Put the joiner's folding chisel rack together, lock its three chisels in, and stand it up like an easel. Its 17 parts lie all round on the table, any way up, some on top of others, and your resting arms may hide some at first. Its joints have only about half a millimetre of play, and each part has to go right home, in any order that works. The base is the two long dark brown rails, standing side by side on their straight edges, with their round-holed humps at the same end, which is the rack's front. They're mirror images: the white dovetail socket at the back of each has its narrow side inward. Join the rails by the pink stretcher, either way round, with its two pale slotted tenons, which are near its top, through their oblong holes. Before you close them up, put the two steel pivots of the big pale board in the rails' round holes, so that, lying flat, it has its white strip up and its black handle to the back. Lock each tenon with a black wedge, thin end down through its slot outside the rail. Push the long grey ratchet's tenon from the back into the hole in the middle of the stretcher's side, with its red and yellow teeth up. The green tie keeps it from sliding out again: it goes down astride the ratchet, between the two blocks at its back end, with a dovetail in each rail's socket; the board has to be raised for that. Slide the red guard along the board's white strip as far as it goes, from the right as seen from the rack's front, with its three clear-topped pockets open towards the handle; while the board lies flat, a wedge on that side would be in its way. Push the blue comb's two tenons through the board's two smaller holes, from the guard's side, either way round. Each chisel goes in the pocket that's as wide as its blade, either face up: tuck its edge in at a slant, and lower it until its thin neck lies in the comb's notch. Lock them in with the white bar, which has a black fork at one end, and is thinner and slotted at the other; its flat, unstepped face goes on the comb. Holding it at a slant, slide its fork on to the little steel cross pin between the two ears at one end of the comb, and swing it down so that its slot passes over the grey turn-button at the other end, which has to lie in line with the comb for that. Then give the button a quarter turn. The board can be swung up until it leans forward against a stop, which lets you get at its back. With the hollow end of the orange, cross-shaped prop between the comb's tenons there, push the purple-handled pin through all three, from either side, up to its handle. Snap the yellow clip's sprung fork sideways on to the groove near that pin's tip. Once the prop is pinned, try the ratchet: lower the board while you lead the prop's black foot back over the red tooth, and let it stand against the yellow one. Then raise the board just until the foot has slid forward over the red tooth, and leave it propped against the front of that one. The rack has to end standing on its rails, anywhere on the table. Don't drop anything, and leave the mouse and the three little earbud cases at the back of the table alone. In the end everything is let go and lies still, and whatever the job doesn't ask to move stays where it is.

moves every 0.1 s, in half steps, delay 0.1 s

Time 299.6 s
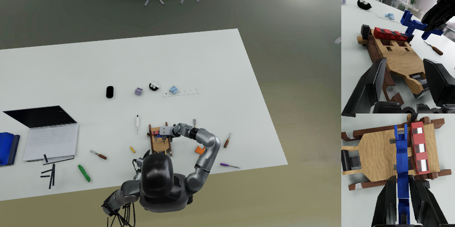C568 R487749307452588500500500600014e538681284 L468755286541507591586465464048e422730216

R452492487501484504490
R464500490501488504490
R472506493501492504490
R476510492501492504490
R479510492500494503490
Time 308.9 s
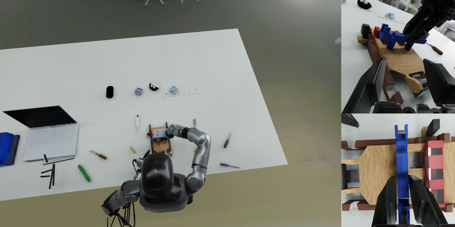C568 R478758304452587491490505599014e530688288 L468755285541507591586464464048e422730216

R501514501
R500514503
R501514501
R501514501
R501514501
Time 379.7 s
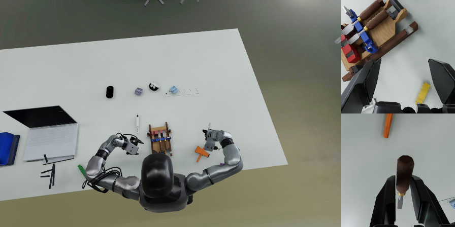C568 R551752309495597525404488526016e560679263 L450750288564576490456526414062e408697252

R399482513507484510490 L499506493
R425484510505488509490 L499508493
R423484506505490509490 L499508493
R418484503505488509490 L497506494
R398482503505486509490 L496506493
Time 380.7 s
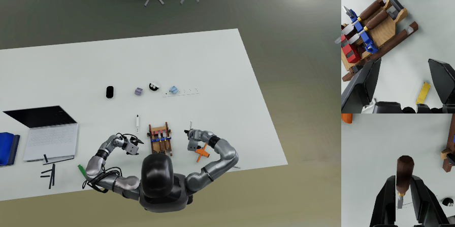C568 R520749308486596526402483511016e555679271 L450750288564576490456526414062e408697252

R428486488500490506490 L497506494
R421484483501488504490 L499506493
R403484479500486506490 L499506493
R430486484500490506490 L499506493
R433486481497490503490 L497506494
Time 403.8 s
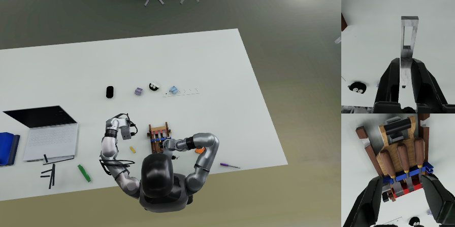C568 R485749292473595516405471511049e539681284 L427747325496596528401501483013e423692273

R500502489491512517500 L481446480497490494490
R502504487488516522500 L471428478499486493490
R501506483486520526500 L488436473497476491490
R502504484485524531500 L501446466493466490490
R503504483483526532500 L525464465492460486490
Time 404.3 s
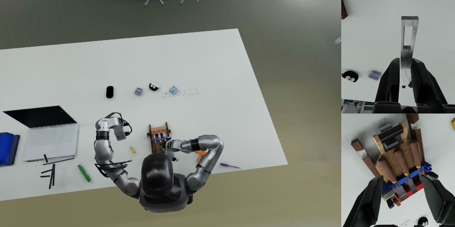C568 R486750291459590513414457526049e545684281 L421734319494597525406503467013e419687269

R501504480482524533500 L542476472491460484490
R501504480482524533500 L548490472492458486490
R501504480483524535500 L550494475492458486490
R499502479483524535500 L552498476493458487490
R499502479482524533500 L552498476493458487490
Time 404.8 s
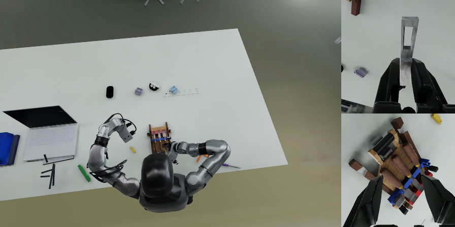C568 R487751288440579515434441547049e553688276 L430731313497598519421509440013e415685263

R502502479482524533500 L549498476492456488490
R502504479482524533500 L547498475492456488490
R504504477482524533500 L546500476492454488490
R504504477482526533500 L547500475492456488490
R505504479482526533500 L546500476492454488490
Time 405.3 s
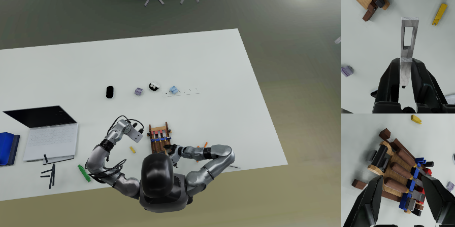C568 R487751286425563520461434564049e558692271 L439731308499599513445510417013e415684262

R503506480481526535500 L549498476492456488490e515480510
R505506482479526533500 L550498477493456487490e519478515
R506506480479526533500 L549504476492456488490
R505506479481526535500 L554512476489454488490
R505508479481526535500 L564510481492454488490
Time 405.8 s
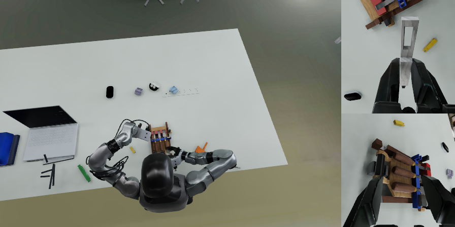C568 R488752283416546529492436577049e560698268 L450732303504600507476508403013e419681266

R506510480482524531500 L572510492495460491490
R505510482484520526500 L576516499496466493490
R506512483485518522500 L572516506497472494490
R506514483485516522500 L569516512499476493490
R508518482485516522500 L572516518500480494490
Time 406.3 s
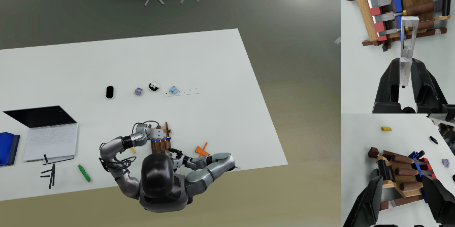C568 R488754282414532539517444581049e560705266 L466736302507600504498504400013e430683276

R506518480485516522500 L579518519500484494490
R505512482490510515500 L552510514502488496490
R503506486493504507500 L545510516502488496490
R503502486494500503500 L546512517502488496490
R501504483493500501500 L556514516500490497490
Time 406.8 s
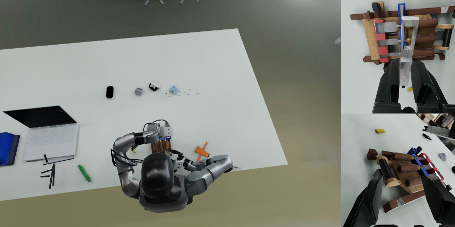C568 R489756281414525544528450582049e559709265 L480741304509600503506503400013e442688281

R502504484493500501500 L545510516502490496490e545498507
R502504484493500501500 L535506514503490497490e535492502
R502504484494500500500 L520512506500494497490
R502504484 L511518503
R502504484494500500500 L504518504
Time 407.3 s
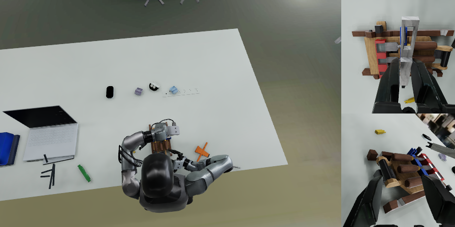C568 R489756281414525544528450582049e559709265 L486744306510599504512502401013e449690283

R502504484493500501500 L503516503
R501504483493500501500 L503514503
R501504483493500501500 L503514503501498499490
R502504484493500501500 L506514503
R502504484493500501500 L506506503e506494500
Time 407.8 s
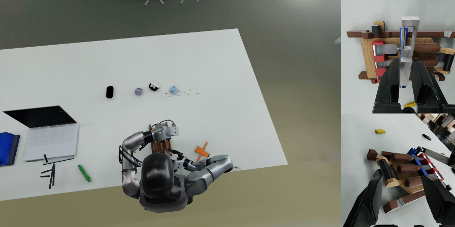C568 R489756281414525545528450582049e559709265 L486748306510599503513502401013e449692283

R502504484493500501500 L506498503e506488500
R502504484494500500500 L503498500
R502504484494500500500
R500502486 L503498503
R500504489 L503498503
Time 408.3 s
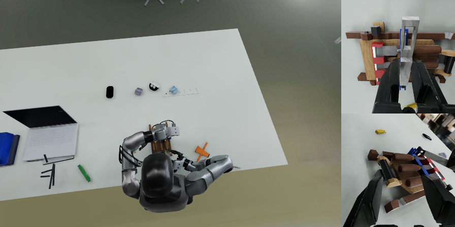C568 R489756281414525544528450582049e559709265 L486749306511599504513502401013e449692283

R500504489 L503496503
R500504489 L503496503
R502504487 L501496501
R503504489 L503496503
R500502489 L503496503
R500502489 L504496502
R500504489 L503496503
R500502489 L503496503
R502502490 L504496502
R502502490 L499502501
R502502490 L497506500501498501490
R500502489 L499506499
R500502489 L499506499
R502502490 L499508499
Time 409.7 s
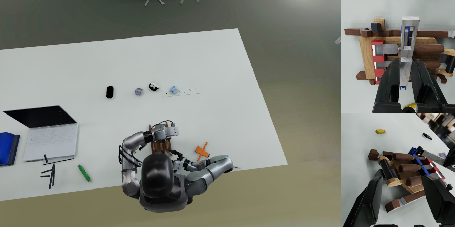C568 R489756280414525544528451582049e559709265 L485750306510599504515502401013e449692283

R500502492 L500506500501500499490
R500502492
R500502492 L504496502e501490499
R500502492 L504496499e501488499
R500502492 L503498500
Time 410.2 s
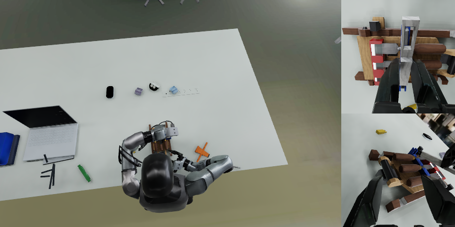C568 R489756280414525544528451582049e559709265 L485751306510599504515503401013e448693283

R500502492
R500502492 L503496503
R500502494 L503496503
L503496503
L503496503
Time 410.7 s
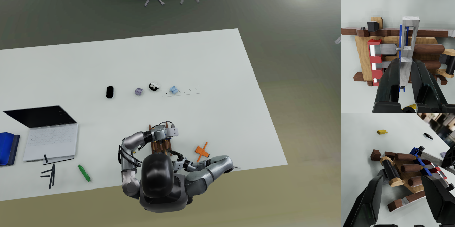C568 R489757279414526544528452583049e559709264 L485751306510599504515503401013e448692283

L503496503
L503496503
L503496503
L501496501
hold
hold
hold
L501498501
L503498503
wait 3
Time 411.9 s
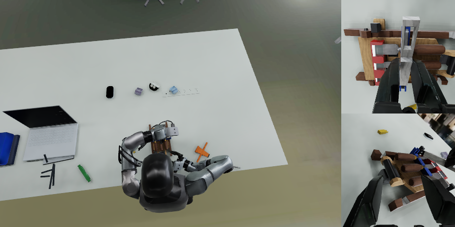C568 R489757279414526544528452583049e559709264 L485751306510599504515503401013e448692283

hold
L496502501
L490504501
L486506500
L487508498
L487508498
L489506500
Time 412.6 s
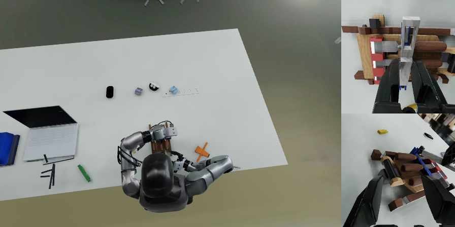C568 R489757279414526544528452583049e559709264 L483751306510599504515502401013e447692283

L487506498
L487508498
L487508498500498503490e493492498
L487508498e496490498
L490506498
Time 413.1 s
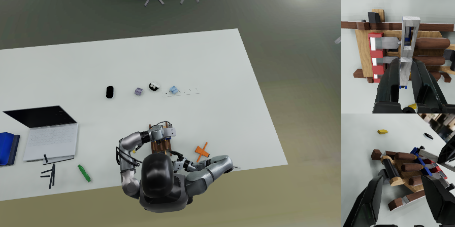C568 R489757279414526544528452583049e559709264 L482752306510599505514503401013e445692283

L493504498
L494502500
hold
hold
hold
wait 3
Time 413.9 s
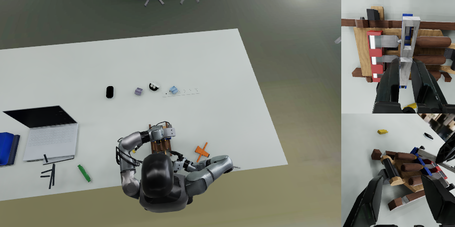C568 R489757279414526544528452583049e559709264 L481753305509599504515503401013e446691283

L499506501497500508490
L500510500497500517490
L500514503496500523490
L501516501496500525490
L497510503497500517490
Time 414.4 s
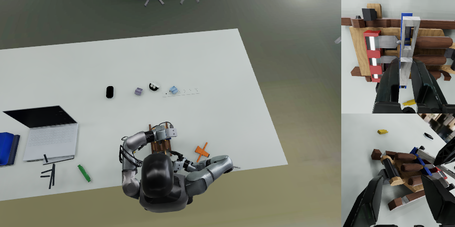C568 R489757279414526544528452583049e559709264 L482755305498600502514502401013e451691283

L496504504500500508490
L497502503
L497502503
hold
L497504503498500507490
L497508503497500514490
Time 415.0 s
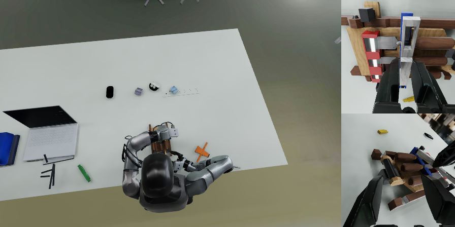C568 R489757279414526544528452583049e559709264 L481756305494600501514502401013e457692283

L499512501497498520490
L497512506498498521490
L496512507498498524490
L494514505498498524490
L494514503498498524490
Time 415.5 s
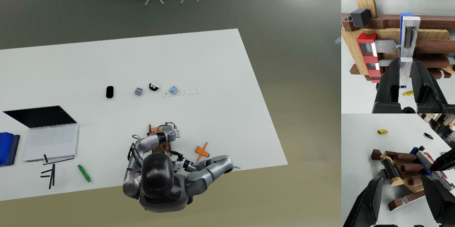C568 R489757279414526544528452583049e559709264 L482758305480598498515501401013e465693282

L491510505496498523490
L491510503498500516490
L493512498497502508490
L494512497
L496512496497502503490
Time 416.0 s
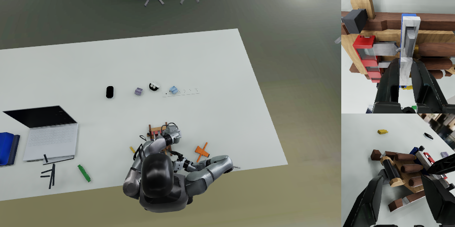C568 R489757279414526544528452583049e559709264 L482760305470595496515501401013e472697279

L497510494
L496510496
L496510496
L496510496
L495510494
L495510494
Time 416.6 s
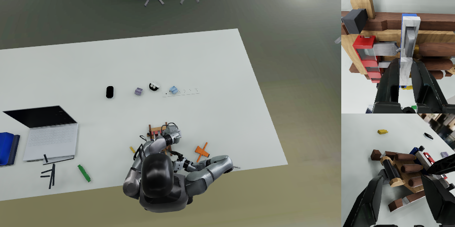C568 R489757279414526544528452583049e560708264 L482760305470595496516501401013e473697279

L496510496
L497510494
L497510494
L496510496
L496510496
L496510496
L495510494
R530494502 L497506497
R559488507 L500502500500500500490
R556488505 L500500500
R555486503 L500502500500500500514
R564486503 L499502499499500499514
R559490505 L500502500500500500511
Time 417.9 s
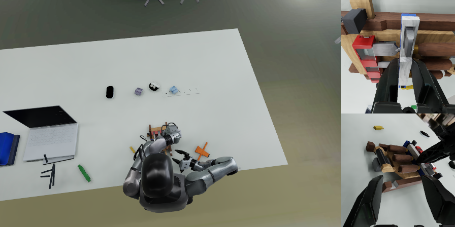C568 R502754281414526544528452583049e563703261 L482760305471595495516500401024e473697279

R558488506 L501484501
R561488506 L504470502
R562490508 L504466502
R538494503 L513470502502500490500
R518498502 L518472502503500483500
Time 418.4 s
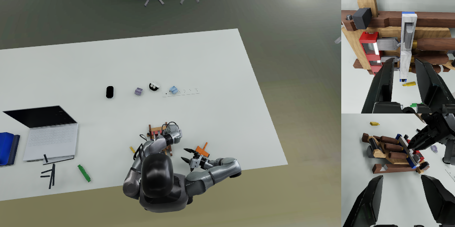C568 R513752282413525543528452583049e565699259 L483755306471596496515501401026e472694279

R508500500 L517478503503500483500
R507502502 L521488502505500482500
R507502502 L524494502505500479500
R507502502 L524494502505500479500
R507502502 L517498498502502484500
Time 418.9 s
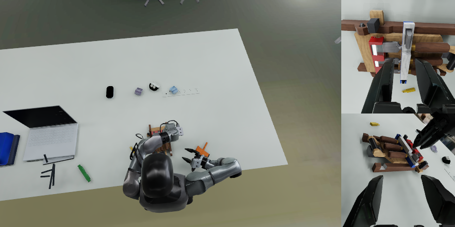C568 R513751282413525543528452583049e565698259 L487752307486599500516502401026e467690281

R507502502 L516498499503502486500
R507504502 L518498499502500484500
R508502503 L523498501503500480500
R506502503 L520496501503500483500
R504502502 L516496499503502489500e490492501
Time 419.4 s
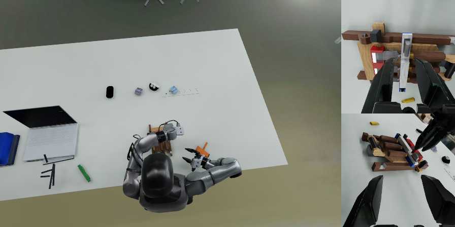C568 R513751282413525543528452583049e565698259 L490752307497600502518503402026e464690282

R504502502 L511496498500502494500
R504502502 L504498499
R504502502
R504502502
R504502502 L501496501
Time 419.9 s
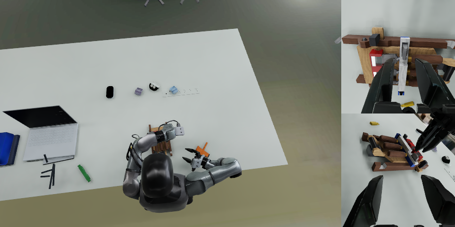C568 R514751282414525543528452583049e565698259 L491752307499600502517502401026e462690282

L501496501
hold
hold
hold
hold
hold
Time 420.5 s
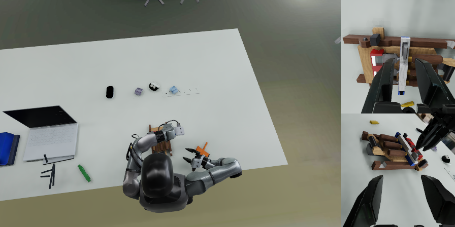C568 R514752282414526544528452583049e565698259 L491752307499600502517502401026e462690282

hold
L501510501503502500500
L501516501
L501522501
L503520500500504500500
L501518501
L500518503
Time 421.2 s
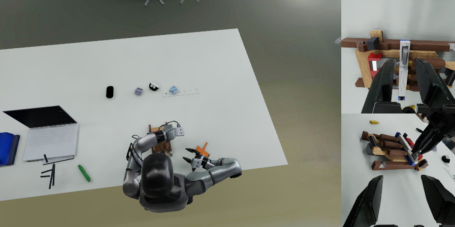C568 R514752282414526544528452583049e565698259 L491755307500600502515502401026e462692282

L498518504
L498512504503500500494
L498506504503500500494
hold
hold
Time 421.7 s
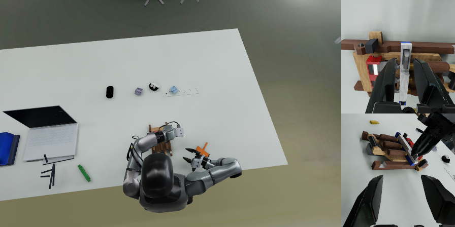C568 R514752282414526544528452583049e565698259 L491757307500600503515503401021e462693282

hold
hold
L500502500501500501479
L501502501501500501479
L500500500501500501492
L500500500500500500495
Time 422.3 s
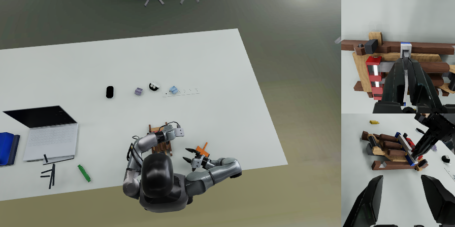C568 R514752282414526544528452583049e565698259 L491758307500600504515504401005e462693282

L500500500500500500495
L500500500500500500495
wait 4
L500500500500516500495
L500500500500532503495
L500500503501544504495
L500502503501548504495
